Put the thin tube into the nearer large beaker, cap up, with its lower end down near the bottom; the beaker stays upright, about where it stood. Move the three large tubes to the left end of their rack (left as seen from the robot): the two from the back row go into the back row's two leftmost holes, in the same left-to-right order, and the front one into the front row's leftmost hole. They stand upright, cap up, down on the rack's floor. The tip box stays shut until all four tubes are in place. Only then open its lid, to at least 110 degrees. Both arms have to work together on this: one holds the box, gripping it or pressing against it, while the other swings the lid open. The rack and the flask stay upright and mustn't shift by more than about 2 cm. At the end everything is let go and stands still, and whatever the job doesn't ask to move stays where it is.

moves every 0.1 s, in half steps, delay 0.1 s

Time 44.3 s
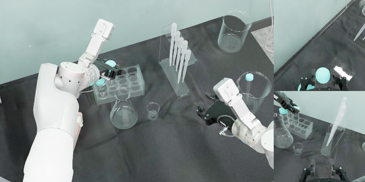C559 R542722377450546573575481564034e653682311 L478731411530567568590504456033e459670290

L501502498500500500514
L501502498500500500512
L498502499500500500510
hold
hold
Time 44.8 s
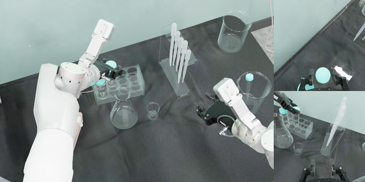C559 R542722377450546573575481564034e653682311 L478731411530567568590504456044e459670289

hold
hold
R485504495500498500466 L500484500
R471506491500496500466 L500470500
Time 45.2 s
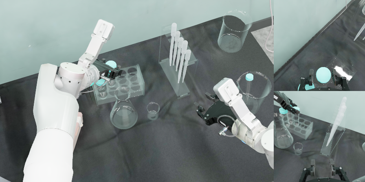C559 R541722376449546573574481564022e651684312 L478731411530567567589504456044e457670289

R441514479500492500479 L488452486502500501522
R419520472502490501500 L476444469501500503522
R397526461502486501500 L451452436503500503514
R387528458502484501500 L437462413505500504500
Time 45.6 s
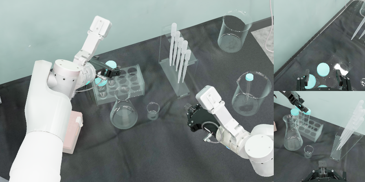C559 R529725372445546570571480568000e643689315 L475723406530567568589505455064e451667283

R384528457500484500500 L424474396503500505500
R385530459500484500500 L427474393502500507500
R385532459502484501500 L428476396502500507500
R387534458502484501500e411536501 L430480396503500505500
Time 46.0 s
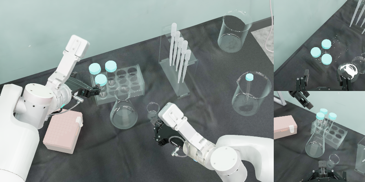C559 R506731364438545564563479575000e627697318 L461717386528567569589510455066e435664263

R387536458502482501500e411532497 L426498395504500508500e465492386
R387542458500484500500 L422514394504500508500e473494387
R388544463500484500500 L431550405499498508500
R385542466502482501500 L438578417496498511500
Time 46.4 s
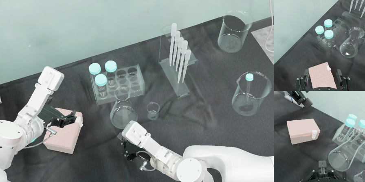C559 R484739356431544557553478582000e609703318 L447718365524566571588516455066e428662242

R395542481503482499500 L458608441494500511500
R404542491503484499500 L466624460494500511500
R435528500503490499500 L476622469494500511500
R460518500503494499500 L481614475495500509500
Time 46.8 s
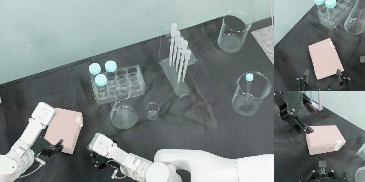C559 R462748352424544548542477588000e592703318 L437742354518570569586524454066e428665236

R482506503 L488580484496500505500
R495504503 L493552487
R499500502 L495520496
L496506499
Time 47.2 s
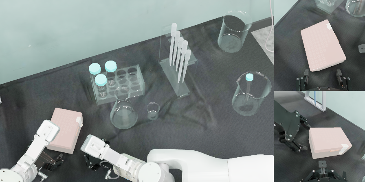C559 R460749353423543548541476588000e588702317 L436753352516571568585525454066e429668238

hold
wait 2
R482510505 L503502509
R465522512 L507508517
R470516509 L510506516
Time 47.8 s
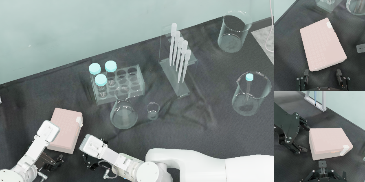C559 R457751354423543547541477588000e585702316 L436755353516572568585524454066e429669239

R484504505 L509504511
R489500503 L506502506
R491500503 L505500504
R491500501 L504500501
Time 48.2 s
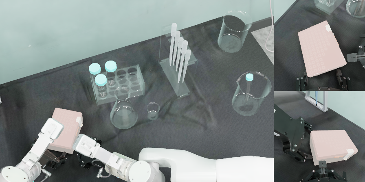C559 R454752355423543548541476588000e581701315 L438755355516572568585525454066e429670240

R491500501 L504500501
R493500502 L502502501
R495498503 L502504501
R497498503 L503506499
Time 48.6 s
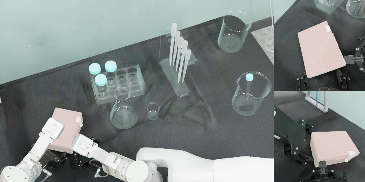C559 R453752355423543548541476588000e579701315 L438755355516572568585525454066e429670241

L503506499
R499496502 L503506499
R499490502 L504504499
R497482501 L505504497
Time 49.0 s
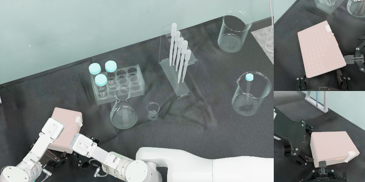C559 R452751355423543547541476588000e579701315 L437756355516571568585525454066e429671241

R497474503 L505502497
R494470505 L505502497
R492470506 L505502497
R492472506 L505502497
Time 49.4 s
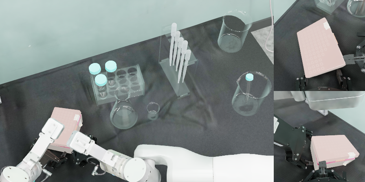C559 R451747355424544547541476588000e579699316 L437756355516571568585525454066e429671241

R491474503 L505502497
R489480501 L504502499
R492486499 L504502499
R505490497e507492511 L503500499
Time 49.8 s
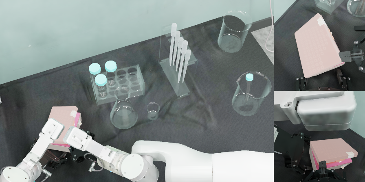C559 R450743356423543548541476588000e578698317 L437756355516571568585525454067e429671240

R516492497e519494514 L502498501
R523502499 L492492493504480493500
R527516500 L486488485509460486500
R520526523 L488490477508454482500
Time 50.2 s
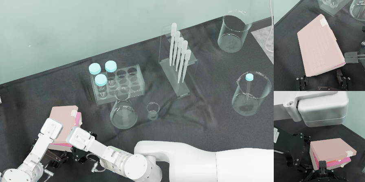C559 R453743355423543547541476588000e581698319 L437754354510568572592521467067e429671238

R514530548 L492488479508454482500
R510522543 L491484482510456482500
R505512518 L493484483510456482500
R498504499 L492484487510454482500
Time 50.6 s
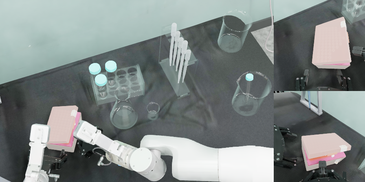C559 R455747361423543548541476588000e582698319 L435752350493563577600508502067e429671232

L495480494510454482500
L496484492506474489500
L499488489503496497500
L490494491
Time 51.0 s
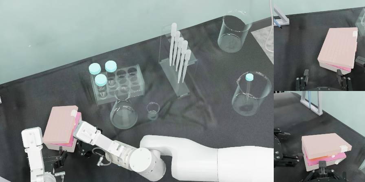C559 R455747361423543548541476588000e581698319 L436749348484560578598499521067e429672230

L490496497
L496498501
L496498501
L494498500
L493498502
L493498502
L494498500
L496498501
L495498503
L493498502
L494498500
L494498500
L494498500
L494498500
L494498500
L496498501
L496498501
L496498501
L497498501
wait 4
R491502508500492500500 L512498502500492500500
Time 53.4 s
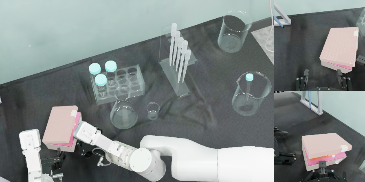C559 R455747361423543548541476588000e581697319 L435749347483560578598499521067e429671229

R481504515500486500500 L525498502500484500500
R485502520502492501500 L530500505501492498500
R488502511 L517502505
R493508502 L504502514
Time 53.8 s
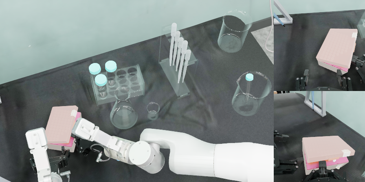C559 R452749363420543542536477590000e579696319 L438748348478560577596500528067e430673231

R497510501 L504502522
R500510500 L502488520
R502510501 L500476515
R503510499 L486460510500490500500
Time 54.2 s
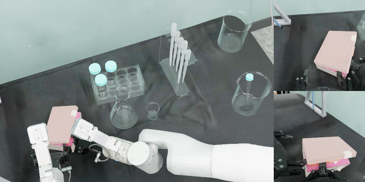C559 R451749363420542543536476590000e578696319 L438747351478561576596500528067e430674233

R504510499 L473450506500482500500
R504510499 L465450506502470501500
R504510499 L460458502502460501500
R504510499 L463474503503460499500
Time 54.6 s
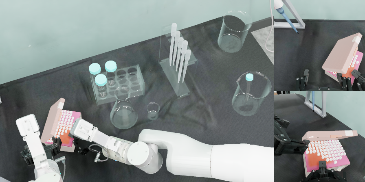C559 R451749363420542543536476590000e577696319 L431739351464561570589501546067e430673235

R504510499 L461484504503460499500
R504510499 L458498506502464501500
R504510499 L462506507502470501500
R504510499 L471512506501480498500
